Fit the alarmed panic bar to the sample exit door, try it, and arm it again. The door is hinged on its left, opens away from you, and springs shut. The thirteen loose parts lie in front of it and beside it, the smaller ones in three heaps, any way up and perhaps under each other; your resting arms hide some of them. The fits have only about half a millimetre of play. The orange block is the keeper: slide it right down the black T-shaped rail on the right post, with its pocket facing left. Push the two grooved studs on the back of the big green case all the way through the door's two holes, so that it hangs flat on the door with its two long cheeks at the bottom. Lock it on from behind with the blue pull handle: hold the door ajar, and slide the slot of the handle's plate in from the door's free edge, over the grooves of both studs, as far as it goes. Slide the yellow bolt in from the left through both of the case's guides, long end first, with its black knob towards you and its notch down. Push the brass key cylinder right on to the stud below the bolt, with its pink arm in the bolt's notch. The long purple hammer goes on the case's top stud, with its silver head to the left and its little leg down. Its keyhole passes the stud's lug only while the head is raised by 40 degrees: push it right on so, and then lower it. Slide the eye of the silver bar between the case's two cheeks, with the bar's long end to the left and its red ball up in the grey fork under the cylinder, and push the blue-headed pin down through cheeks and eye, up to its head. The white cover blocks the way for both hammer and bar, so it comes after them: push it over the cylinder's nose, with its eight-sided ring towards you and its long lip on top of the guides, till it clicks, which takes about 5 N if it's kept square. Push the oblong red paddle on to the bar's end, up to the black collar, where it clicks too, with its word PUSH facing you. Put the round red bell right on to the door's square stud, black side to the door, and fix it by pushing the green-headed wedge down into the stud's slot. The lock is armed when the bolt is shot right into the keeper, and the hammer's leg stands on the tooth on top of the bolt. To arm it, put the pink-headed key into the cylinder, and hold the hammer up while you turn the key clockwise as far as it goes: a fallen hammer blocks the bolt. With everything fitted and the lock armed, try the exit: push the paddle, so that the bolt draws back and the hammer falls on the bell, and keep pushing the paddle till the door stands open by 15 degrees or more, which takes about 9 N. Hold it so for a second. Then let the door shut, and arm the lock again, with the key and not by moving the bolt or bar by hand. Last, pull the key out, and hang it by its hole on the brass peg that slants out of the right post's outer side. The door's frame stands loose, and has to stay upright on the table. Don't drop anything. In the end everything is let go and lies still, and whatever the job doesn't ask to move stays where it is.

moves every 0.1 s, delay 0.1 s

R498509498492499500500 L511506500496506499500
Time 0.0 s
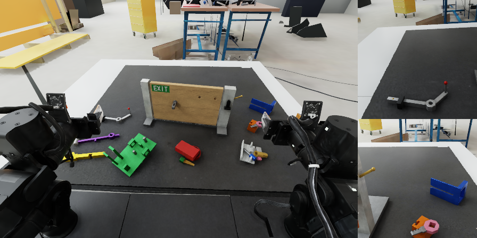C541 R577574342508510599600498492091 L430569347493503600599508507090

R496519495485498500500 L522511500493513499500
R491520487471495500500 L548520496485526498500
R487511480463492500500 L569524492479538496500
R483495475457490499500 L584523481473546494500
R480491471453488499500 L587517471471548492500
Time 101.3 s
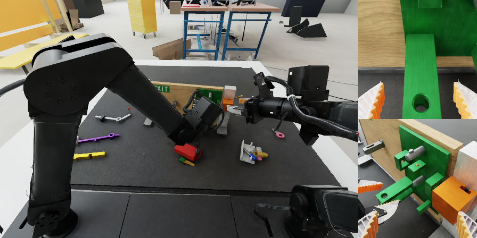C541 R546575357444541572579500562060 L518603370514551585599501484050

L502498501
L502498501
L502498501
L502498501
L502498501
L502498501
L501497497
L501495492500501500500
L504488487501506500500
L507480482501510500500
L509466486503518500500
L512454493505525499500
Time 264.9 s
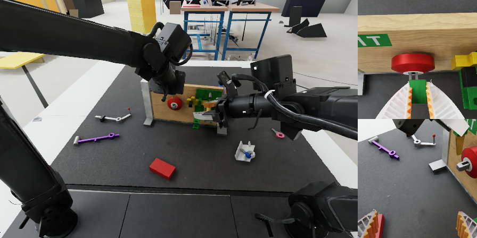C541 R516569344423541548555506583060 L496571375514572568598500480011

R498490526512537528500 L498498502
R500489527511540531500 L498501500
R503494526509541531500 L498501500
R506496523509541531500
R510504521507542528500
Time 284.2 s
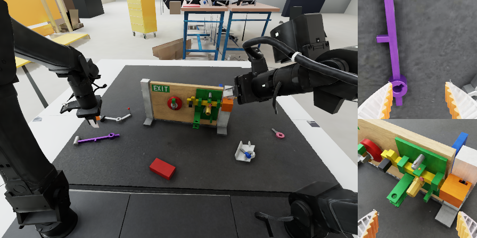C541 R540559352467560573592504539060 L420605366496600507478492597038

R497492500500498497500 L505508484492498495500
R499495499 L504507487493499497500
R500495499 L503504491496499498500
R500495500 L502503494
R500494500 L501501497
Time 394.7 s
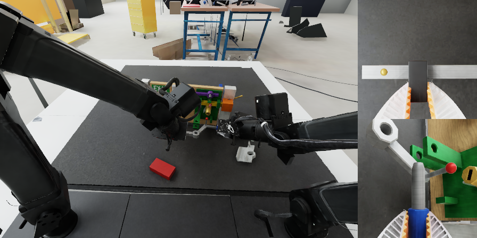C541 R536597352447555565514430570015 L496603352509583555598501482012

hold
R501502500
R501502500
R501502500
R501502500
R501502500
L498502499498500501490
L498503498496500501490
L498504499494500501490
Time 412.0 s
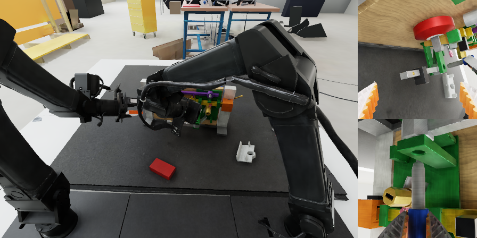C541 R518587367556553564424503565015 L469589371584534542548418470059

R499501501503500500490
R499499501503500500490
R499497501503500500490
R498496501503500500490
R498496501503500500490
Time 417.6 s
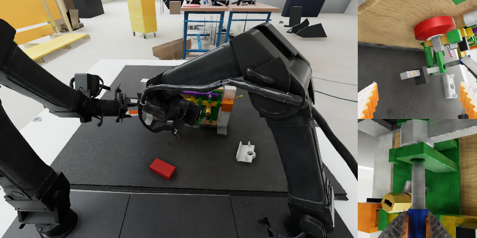C541 R518589367557551564424503565015 L469589371584534542548418470059

R499505500
R499506500
R499507499
R499510499
R500511499
R500511499499500501490
R500511499
R500511499
R500511498
R500511498
R500511499
R500510499
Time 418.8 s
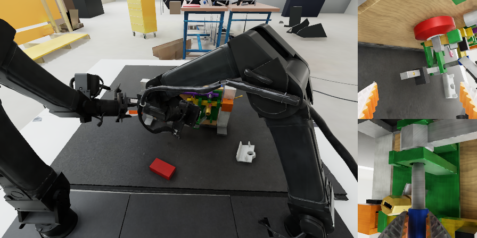C541 R518590367557551564424503565015 L469589371584534542548418470059

R499505500
R499499499
R500498499
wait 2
R500498500
R500498500
R500498500
R499498499
R499498499
R500498500
R499500501501501501508
R497501501502500502500
R496505501502500503500
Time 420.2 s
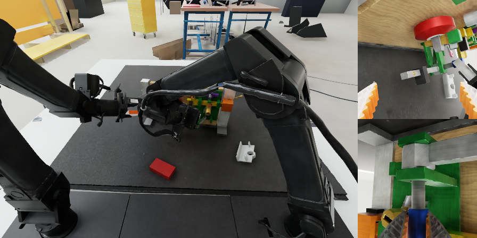C541 R518593367557551564424504565015 L469589371584534542548418470059

R496508501502500503500
R497510501502500503500
R498511501
R498511501
R498510500501500500500
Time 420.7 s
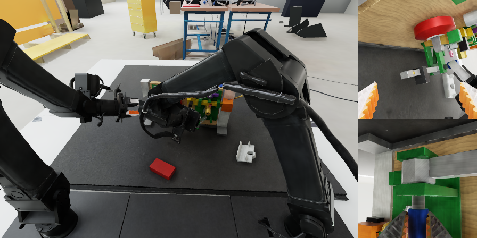C541 R518596367556552564424501565015 L469589371584534542548418470059

R498509500
R499510500
R499510500
R499510500500500498500
R499509500
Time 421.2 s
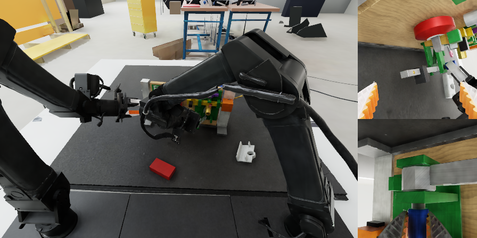C541 R518597367556552565424500565015 L469589371584534542548418470059

R499509500
R499509500
R499509500
R499508500
R499507500
R500506500
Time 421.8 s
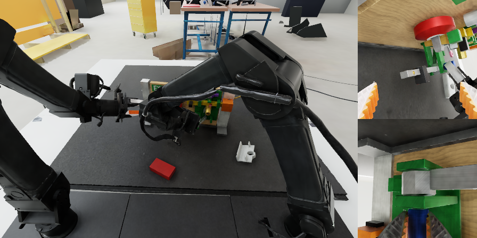C541 R518598367557550565424502564015 L469589371584534542548418470059

R500505500
R499505499
R499505499
R499504499
R500504500
R500504500
R500504500
R499504499
R499504499
R499504499
R500502501499500501514
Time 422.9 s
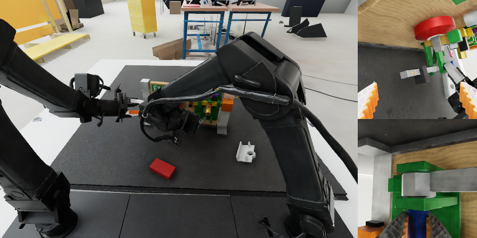C541 R518598367557550566424502564015 L469589371584534542548418470059

R500499502500500500514
R500497502501500500508
R500497501
R500497501
R500497501
R500497501
R501497501
R500497501
R500497501
R500497501
R500497501
R500497501
R500497501
R500497501
R501495495499501498500 L500500500500500500462
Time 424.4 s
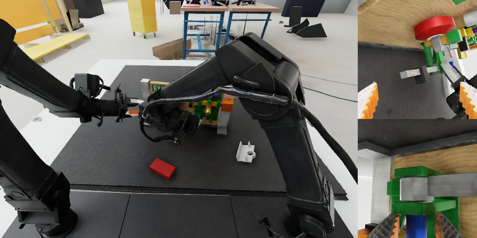C541 R517598367556550565424502565028 L469589371584534542548418470059

R502492489498502497500 L500499500500500501462
R498487481498502497500 L500500500500500501480
R494482476498503497500
R489482477501504503500 L500498501
R489484481502506508500 L500498502
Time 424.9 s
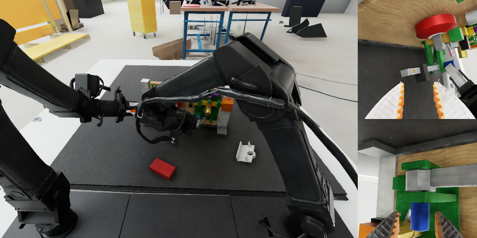C541 R515596363557552564425502566028 L469589371584535541548417471022

R505487491505514519500 L499501502500498501500
R515487500507521529500 L499503502498497502500
R525480504510528538500 L505511500492493507500
R533472508513533544500 L510518496485490511500
R533468507515535547500 L525520485481488518500
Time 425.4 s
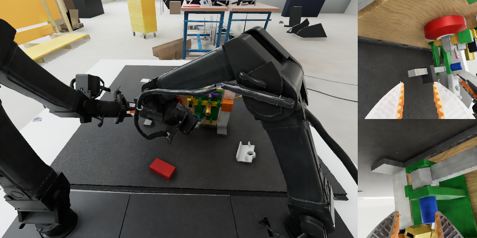C541 R519593362553566553446478582028 L470593371580542542554419479022

R530470505516535547500 L536517477479487523500
R526473503516534546500 L541505475486489523500
R524474503516534546500 L538495478493489522500
R522473503517534547500 L536489492502491517500
R521471503518534548500 L539485503508493512500
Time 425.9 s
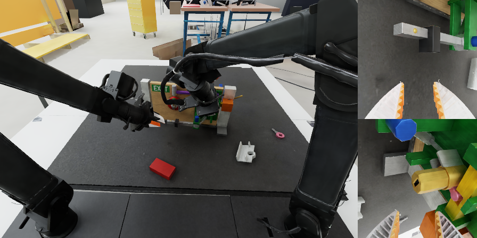C541 R532585364538581545498452588028 L488598359566566535573432491022

R519468502519533548500 L550490512513495509500
R517465502520533549500 L562497516515496508500
R515463502520532549500 L572507511516498508500
R515461502521531550500 L577506507518498505500
R514459500522529550500 L578502499519498502500
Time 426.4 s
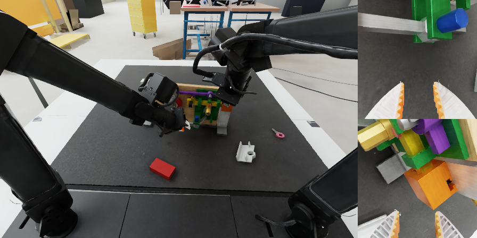C541 R545575363513586549559454566028 L511601355556573539583447480022

R514456498523528549500 L578501493519498500500
R513454497524525547500 L573502486518499498500
R513454496524523544500 L568504481516499497500
R512460495522518537500 L556504480513499496500
R510465495520514530500 L547502481511499496500
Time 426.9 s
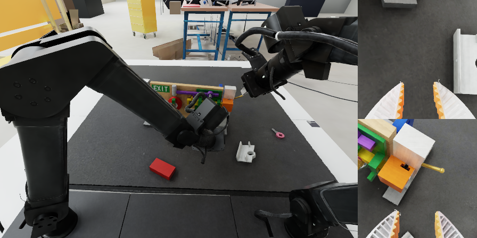C541 R556564359493575566594483530028 L539609343554571545584459464022

R506473497516509520500 L534498489508498495500
R504479499513506513500 L525496495505498494500
R500483502511503508500 L517493502504496494500
R499485503510502506500 L513492505503496494500
R499485504509501505500 L512491505503496494500
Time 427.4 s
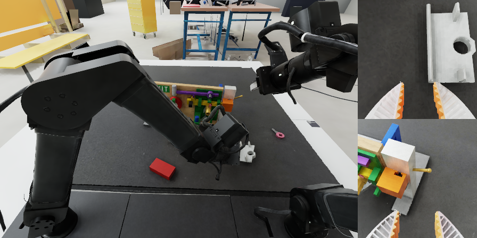C541 R559560357489568572598497518028 L547612337555569547583462459022

R499484504510501505500 L512491504503497494500
R499484504510501504500 L512492504503497494500
R498484504510501504500 L512492504503497494500
R498485504509500503500 L511493503502498495500
R498488505507500502500 L507494502501498496500
